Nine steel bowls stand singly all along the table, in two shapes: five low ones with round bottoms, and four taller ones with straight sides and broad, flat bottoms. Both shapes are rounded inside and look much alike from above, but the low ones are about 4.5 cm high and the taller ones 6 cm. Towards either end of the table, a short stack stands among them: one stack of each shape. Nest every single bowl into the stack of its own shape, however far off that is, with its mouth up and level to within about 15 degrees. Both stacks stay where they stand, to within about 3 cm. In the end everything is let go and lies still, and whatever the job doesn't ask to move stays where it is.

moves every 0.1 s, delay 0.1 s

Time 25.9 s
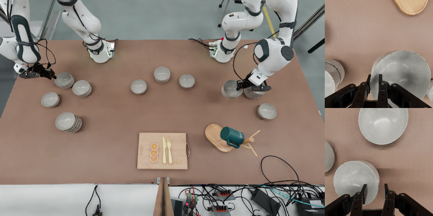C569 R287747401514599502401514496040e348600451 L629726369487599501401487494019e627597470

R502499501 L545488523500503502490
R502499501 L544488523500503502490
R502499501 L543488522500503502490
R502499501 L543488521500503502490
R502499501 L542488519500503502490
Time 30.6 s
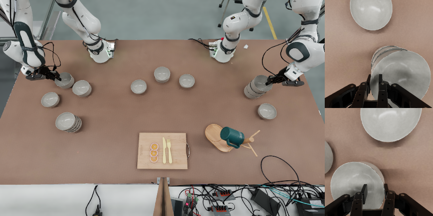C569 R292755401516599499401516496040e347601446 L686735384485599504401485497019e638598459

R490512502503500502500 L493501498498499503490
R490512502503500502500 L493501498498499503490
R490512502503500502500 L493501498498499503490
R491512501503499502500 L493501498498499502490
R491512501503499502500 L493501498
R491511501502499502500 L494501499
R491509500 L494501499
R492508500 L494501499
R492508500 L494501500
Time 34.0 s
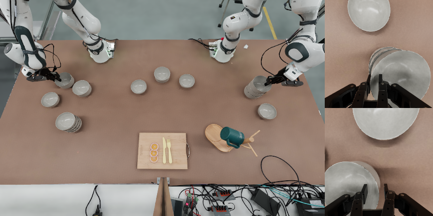C569 R289758402514599501401514496031e345603442 L684736384483598502402483496023e638598459

R501499500500500500476 L499499501500500501514
R502497502501500500482
R502498502501500500482 L500499502
R502498502501500500482 L501499502
R502498502 L501499502
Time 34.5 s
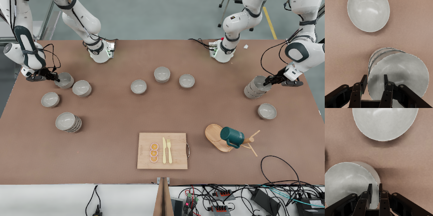C569 R289758401514599501401514496018e345603442 L684736384482598501402483496041e638598459

R502498502 L501499502
R502498502 L500499502
R502498502
R502498502
R502492502 L501493501
R502487502 L502488501
R504475502 L504477501
R505465502 L505467501
R511454501 L502458500
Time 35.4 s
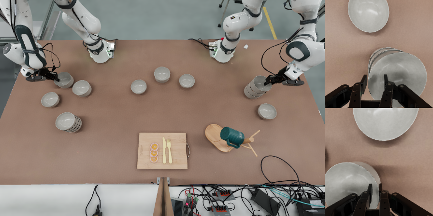C569 R289756402513599504401513495017e346602444 L684734383482598500402482496041e638598461

R516447500497501498490 L500453499
R525446500497502498490 L489457498503500498500
R533449502497501499490 L480463497503500497500
R541457503497501499490 L470474496504500496500
R547463501497501499490 L464482495505500496500
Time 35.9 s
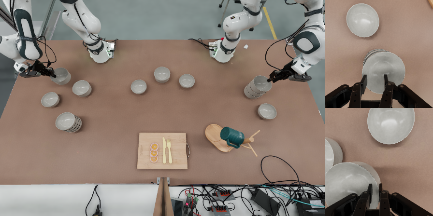C569 R293741401514599504401514496017e352598459 L679720381479598498402479497041e634597470

R552471498 L461492496505500496500
R552476497 L460498498505499496500
R552482495 L460503498504499496500
R552486495 L460504498503499496500
R552490494 L460506496502498496500
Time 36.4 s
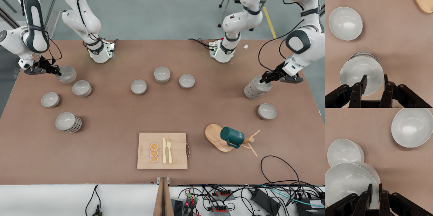C569 R310733399515599503401515497017e359597475 L663717378480598501402480498041e631597474

R551492493 L459507493501498497500
R551493492 L458508491500498498500
R551494491 L457508490500497498500
R551495490 L457508490500497498500
R552495488497501500490 L457508490500497498500
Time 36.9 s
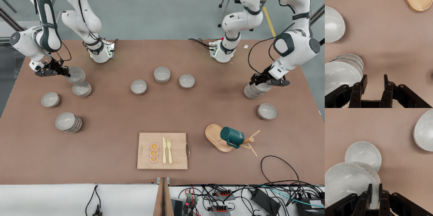C569 R328732397513599505401514495017e363598481 L647720375481598502402481499041e630597475

R553496487496501499490 L457506490500498498500
R554497485496502499490 L457505489500498498500
R554497486496502498490 L460502489501497498500
R553497486496502498490 L463500489501497498500
R553497486496502498490 L470499490501497499500
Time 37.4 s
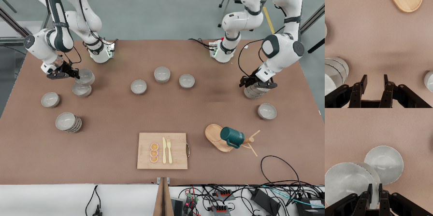C569 R345733393513599505401513495017e364599484 L631721372481598502402481499041e628597474

R552496486496502498490 L476498490
R552496487496502499490 L486498491
R552497487497503498490 L493498492
R552497488497503498490 L497498492
R552498488497502498490 L497498492
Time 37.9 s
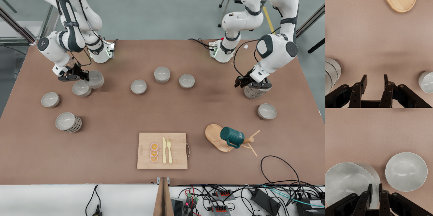C569 R363733388512599504401513494017e364598483 L624721371481598502402481498041e628597474

R551499487498502498490 L497498492
R551500486498502498490 L498498492
R551500485499502498490 L498498492
R552501483500502498490 L498498492
R553502482500502498490 L498498492
